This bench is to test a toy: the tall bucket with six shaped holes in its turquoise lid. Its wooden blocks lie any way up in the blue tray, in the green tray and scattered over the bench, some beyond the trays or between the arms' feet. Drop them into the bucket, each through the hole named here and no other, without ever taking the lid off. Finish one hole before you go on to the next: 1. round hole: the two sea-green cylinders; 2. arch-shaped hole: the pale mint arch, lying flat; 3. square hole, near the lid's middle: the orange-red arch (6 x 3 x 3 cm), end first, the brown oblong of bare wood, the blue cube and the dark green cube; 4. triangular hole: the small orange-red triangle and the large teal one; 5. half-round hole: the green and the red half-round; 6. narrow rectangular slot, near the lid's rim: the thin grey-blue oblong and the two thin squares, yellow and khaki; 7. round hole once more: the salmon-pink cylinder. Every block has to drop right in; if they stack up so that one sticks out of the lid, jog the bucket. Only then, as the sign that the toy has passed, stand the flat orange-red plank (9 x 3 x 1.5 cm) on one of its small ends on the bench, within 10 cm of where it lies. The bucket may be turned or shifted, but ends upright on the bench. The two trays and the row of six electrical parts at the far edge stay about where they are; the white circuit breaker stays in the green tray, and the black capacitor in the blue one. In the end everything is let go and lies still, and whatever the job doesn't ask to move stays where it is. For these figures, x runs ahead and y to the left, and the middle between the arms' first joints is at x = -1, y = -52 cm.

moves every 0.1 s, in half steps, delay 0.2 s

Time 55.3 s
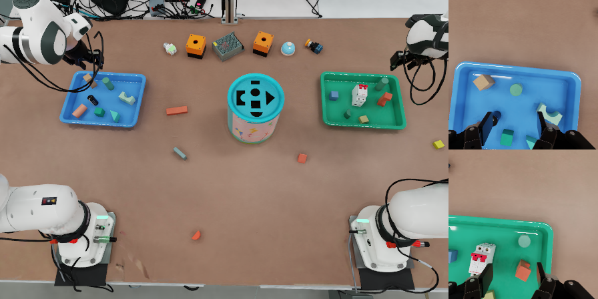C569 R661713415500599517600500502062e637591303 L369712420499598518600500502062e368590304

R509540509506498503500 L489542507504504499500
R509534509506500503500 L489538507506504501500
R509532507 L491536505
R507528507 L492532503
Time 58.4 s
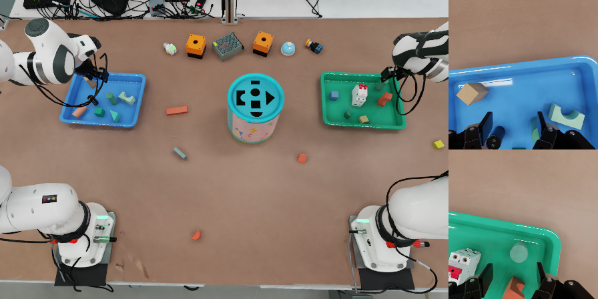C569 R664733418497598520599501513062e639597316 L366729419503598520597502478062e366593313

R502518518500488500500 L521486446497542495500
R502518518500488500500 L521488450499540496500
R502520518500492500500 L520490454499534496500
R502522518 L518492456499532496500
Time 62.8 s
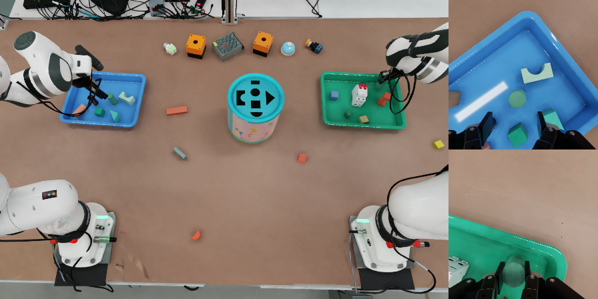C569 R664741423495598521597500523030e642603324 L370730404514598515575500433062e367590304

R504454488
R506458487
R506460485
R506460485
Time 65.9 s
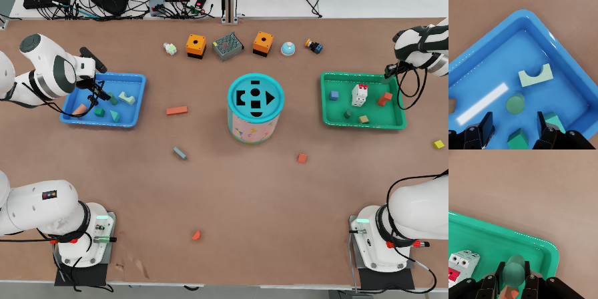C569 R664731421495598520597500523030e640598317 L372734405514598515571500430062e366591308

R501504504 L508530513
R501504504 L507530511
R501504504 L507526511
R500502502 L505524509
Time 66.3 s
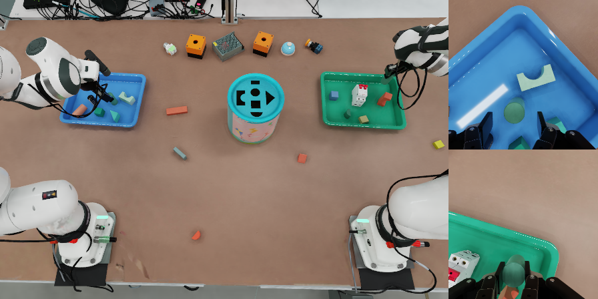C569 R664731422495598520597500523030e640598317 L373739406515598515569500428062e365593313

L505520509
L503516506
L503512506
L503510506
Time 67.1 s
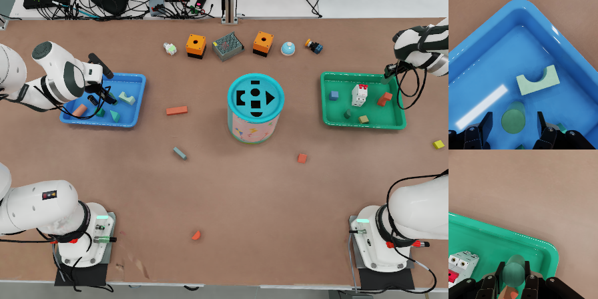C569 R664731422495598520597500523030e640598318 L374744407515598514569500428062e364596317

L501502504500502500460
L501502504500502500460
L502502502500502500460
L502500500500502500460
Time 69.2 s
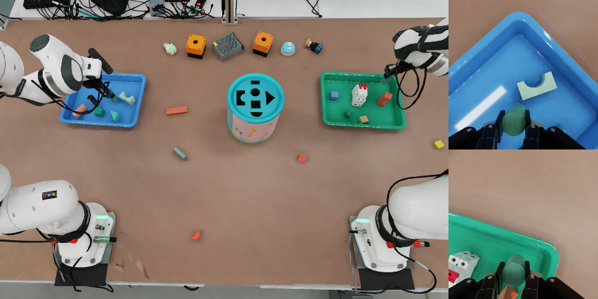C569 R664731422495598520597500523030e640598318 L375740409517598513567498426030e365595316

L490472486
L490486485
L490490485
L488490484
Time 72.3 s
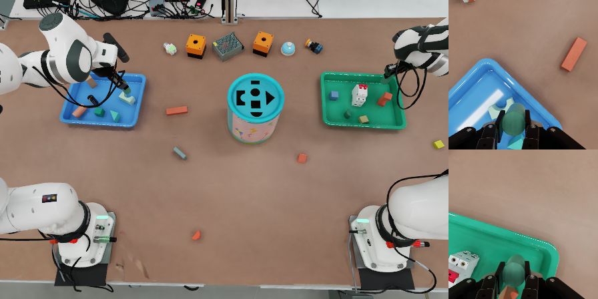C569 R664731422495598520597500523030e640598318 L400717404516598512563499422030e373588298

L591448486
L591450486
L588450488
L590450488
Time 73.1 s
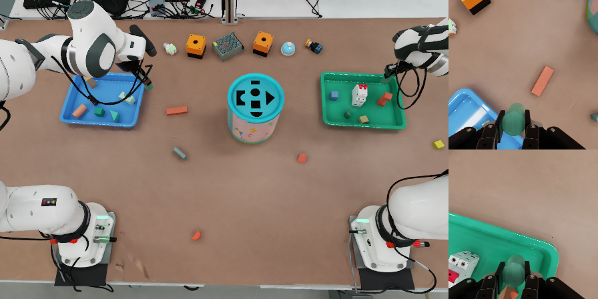C569 R664731422495598520597500523030e640598317 L425705401516598512561500421030e377587293

L593454486
L597456487
L598460489500500500490
L600462491
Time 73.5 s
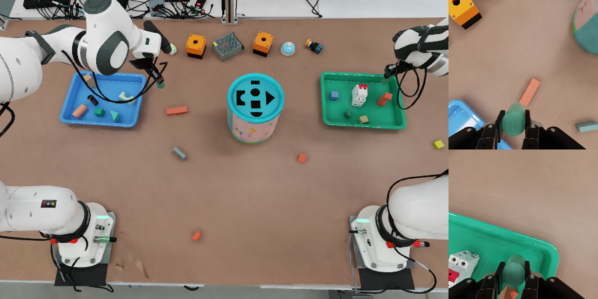C569 R664731422495598520597500523030e640598317 L438699399515598512561500421030e379587292

L604466492498498498490
L608470493
L608474495
L610474495497498495490
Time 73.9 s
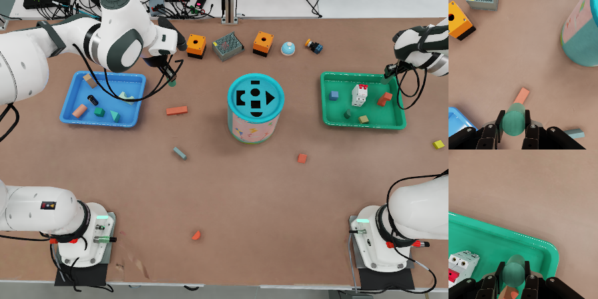C569 R664731422495598520597500523030e640598317 L450693396513598514563502422030e380588293

L612474495
L612476493499498496490
L614476493
L616476492497498495490
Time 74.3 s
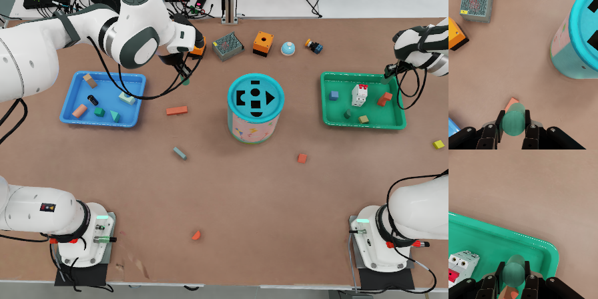C569 R664731422495598520597500523030e640598317 L463689395513598514564502423030e382589297

L614478491497498495490
L616480492497498494490
L618482490497500494490
L614484489497500495490
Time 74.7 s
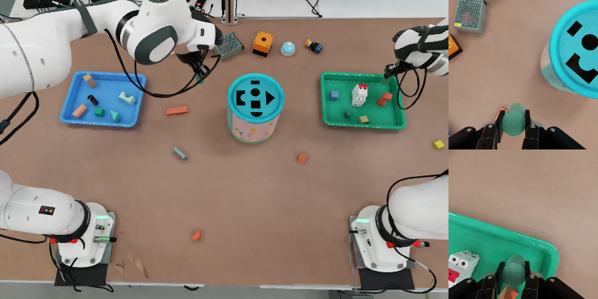C569 R664731422495598520597500523030e640598317 L477685393513598515566503425030e385591302

L617486488497500495490
L621488486497500495490
L621490486495500495490
L621496486495500495490
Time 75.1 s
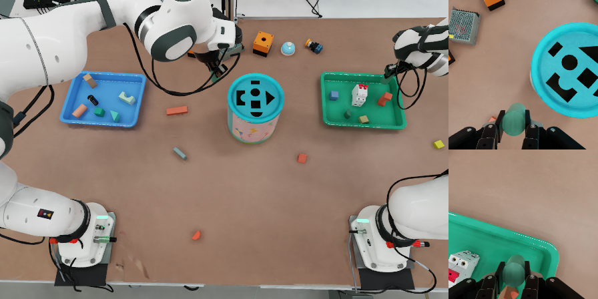C569 R664731422495598520597500523030e640598317 L491683392514598516567503426030e389594308

L623500488495500495490
L606504490497502495490
L600512491
L592516490
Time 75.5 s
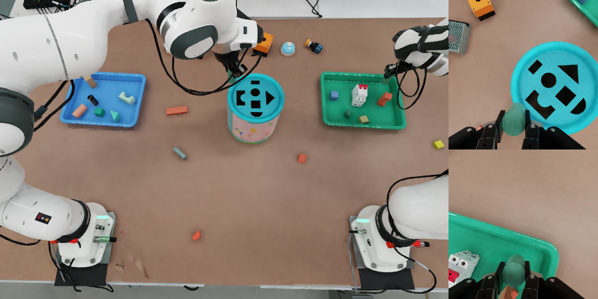C569 R664731422495598520597500523030e640598317 L505681390514598516568502427030e395599314

L574514492
L568520491
L560522492496500497490
L551520493
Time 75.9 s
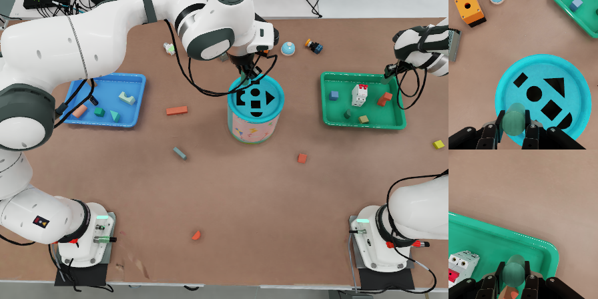C569 R664731422495598520597500523030e640598317 L515683389515598516568502427030e401604319

L545522492
L540522491
L536520491
L534520490
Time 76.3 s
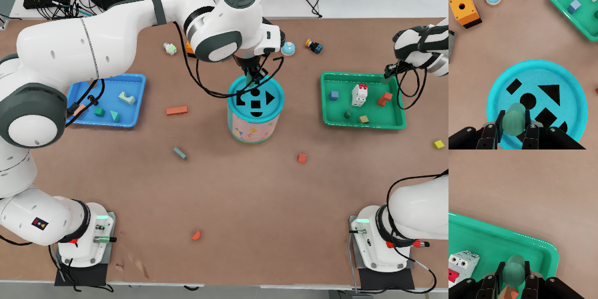C569 R664731422495598520597500523030e640598317 L519686389515598515569501427030e404607321

L532520490
L530518490
L530518490
L529516492
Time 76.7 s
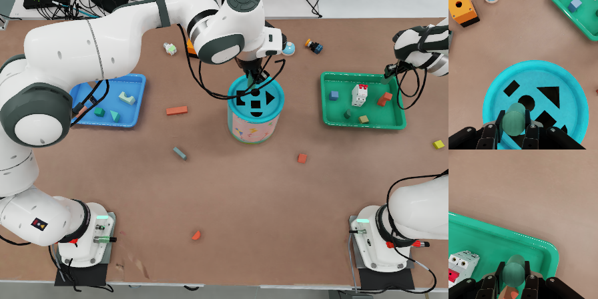C569 R664731422495598520597500523030e640598317 L520689389515598515569501427030e405609322

L529512492
L529510492501504496490
L529506492501504496490
L529506492501504496490
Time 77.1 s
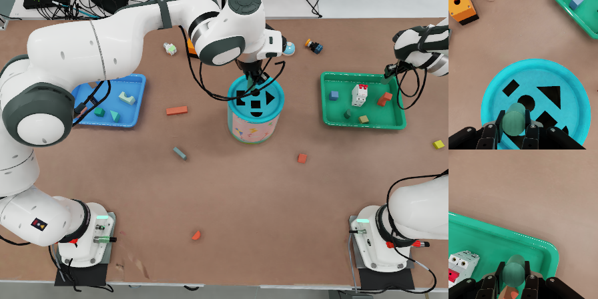C569 R664731422495598520597500523030e640598317 L520690389514598514569501428030e406609322

L529504492501504496490
L529504492501504496490
L525504491
L519504495
L508502499
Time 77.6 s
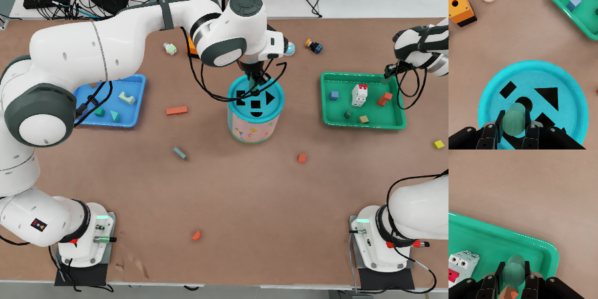C569 R664731422495598520597500523030e640598317 L522691388515598515568501427030e406610322

hold
L497498504
hold
hold
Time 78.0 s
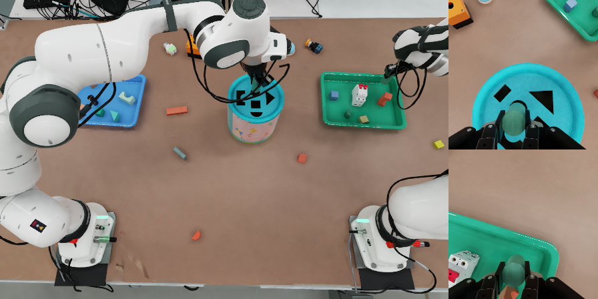C569 R664731422495598520597500523030e640598317 L524691388516598515568500427030e408611323

L499500496
L499500496
L499500496
L499500496
L499500496
L499500496
L499502496
L499506496
L499508496
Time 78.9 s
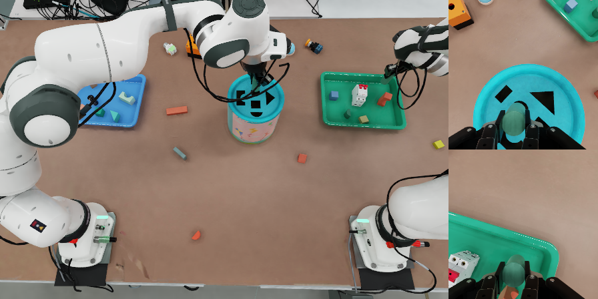C569 R664731422495598520597500523030e640598317 L524691388516598515568500426030e408611323

L499510494
L499512494
L499512496
L501512496
L501512496
L502514498
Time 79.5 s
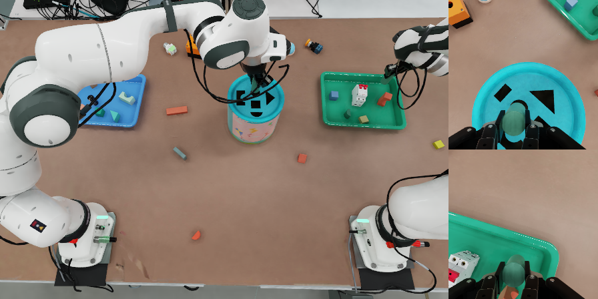C569 R664731422495598520597500523030e640598317 L524692388515598515567501426030e408611323

L502514498
L500514500
L500514500
L500514502
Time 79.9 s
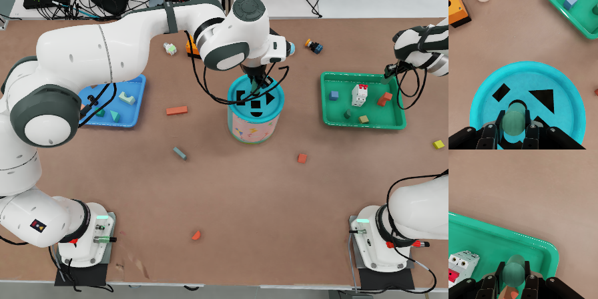C569 R664731422495598520597500523030e640598317 L524693387515598514567500426030e408611323

L500512502
L500510502
L497508504
L497506504
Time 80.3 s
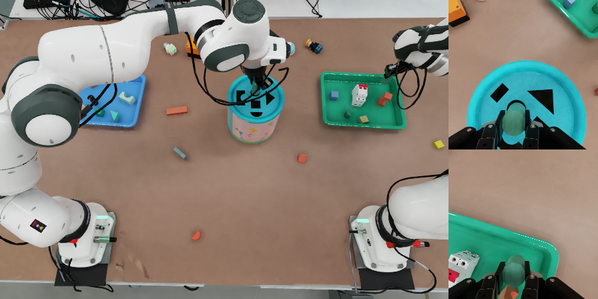C569 R664731422495598520597500523030e640598317 L524694387515598514567500426030e408611323

L497504504
L497502504
hold
hold
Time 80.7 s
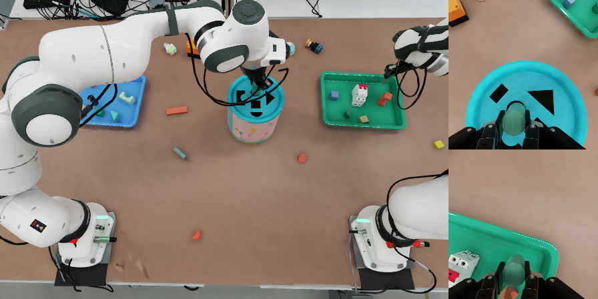C569 R664731422495598520597500523030e640598317 L524695387516598514567500426030e408611323

hold
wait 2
L498502500
L498504500
L498506500
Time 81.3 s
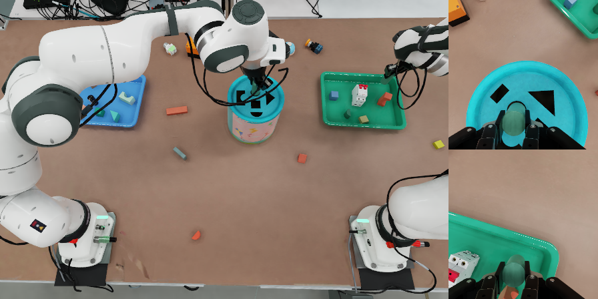C569 R664731422495598520597500523030e640598317 L524695387516598514567500426030e408611323

L498508502
L498508502
L500508502
L500508502
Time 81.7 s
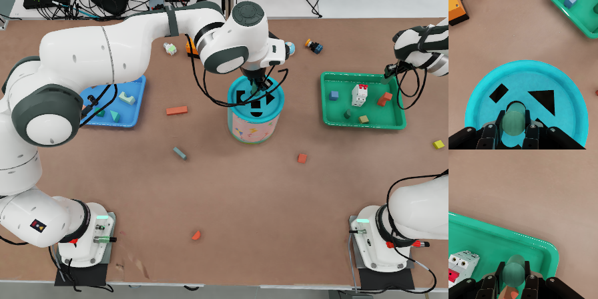C569 R664731422495598520597500523030e640598317 L524696387516598514568500426030e408611323

L500508502
L502508502
L502508502
L502508502
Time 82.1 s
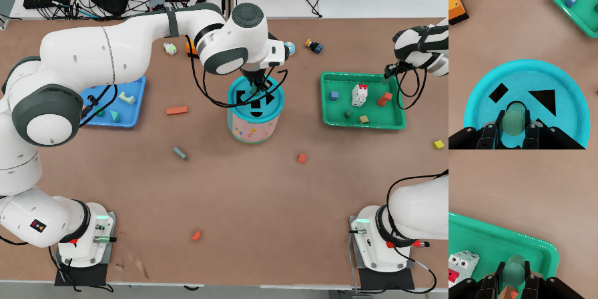C569 R664731422495598520597500523030e640598317 L524697387516598514568500426030e408611323

L502506502
L502504502
L504504503
L503502505
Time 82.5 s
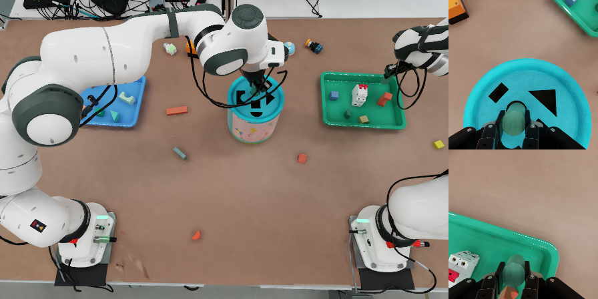C569 R664731422495598520597500523030e640598317 L524698387516598514568500426030e408611323

L504502503
L504502503
hold
hold
hold
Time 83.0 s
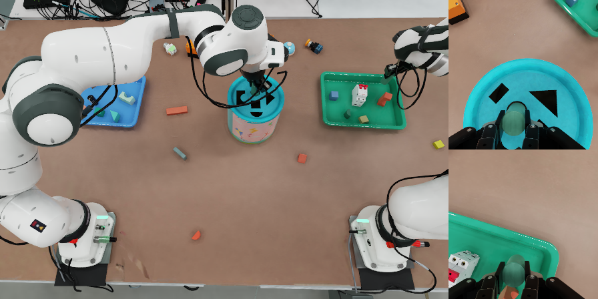C569 R664731422495598520597500523030e640598317 L524698387516598515568500426030e408612324

hold
L502498500
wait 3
L504502501493500507490
L506504503486500514490
R496488499 L506504501486502512514
R492476499 L510504501489502509509
R471456494498496500490 L508506499494504503509
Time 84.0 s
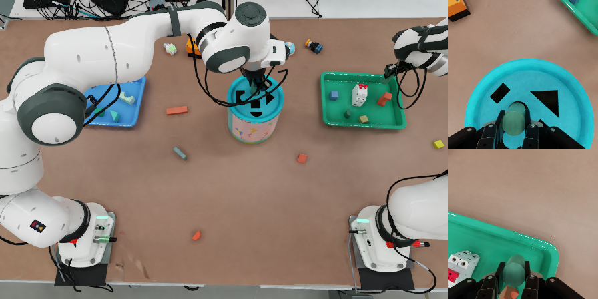C569 R664731422495598520597500523030e640598317 L523698388512598512569501427030e409613325

R449440487 L503502496495506503500
R438434483 L497498492497506504500
R431434476498496498490 L495496491497506504500
R428438468499496496490 L497496492
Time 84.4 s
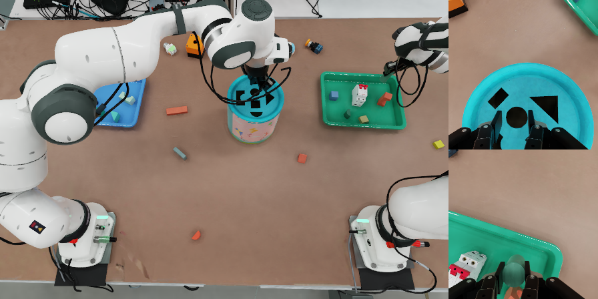C569 R660726422494598520597501525030e639597315 L525699389511599510569500428039e412617326

R428444462497496495490 L497498494
R427448460497496495490 L499492496
R427450460497496494490 L498486498
R427452462497496494490 L498482498
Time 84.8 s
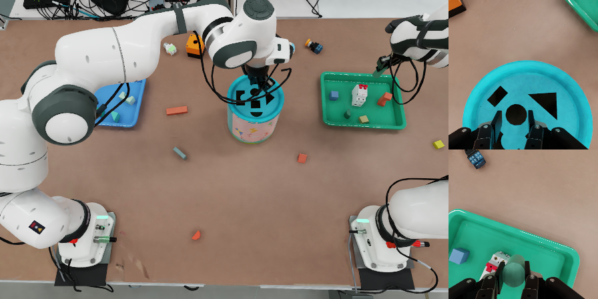C569 R648717420492598520596502527030e636593307 L525699388510599509568500426039e412617326

R426454464497496494490 L499472496
R426456464499496494490 L499462496
R428456466499496494490 L499456494
R428458466499496492490 L480460495498496498500
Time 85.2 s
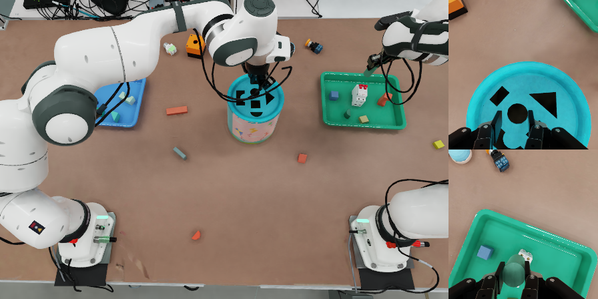C569 R634710417491598519595503530030e633590300 L525696389509599510567501426039e413617326

R428458466499496492490 L462466497496492497500
R428458466499496492490 L444474498496490499500
R428460466499498492490 L427486500498486502500
R428460468499498492490 L417496499498482502500
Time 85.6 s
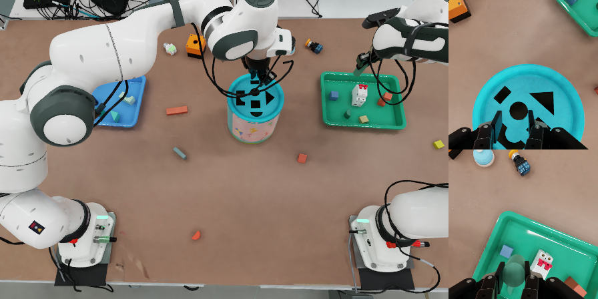C569 R621704413490598519594503533030e631588294 L524691389510599509568500427039e412616325

R429462470499498492490 L416502497498480500500
R429462470499498492490 L416506495498476500524
R429464472501498492490 L416510497500474498524
R429462474501498492490 L418510497500474498521
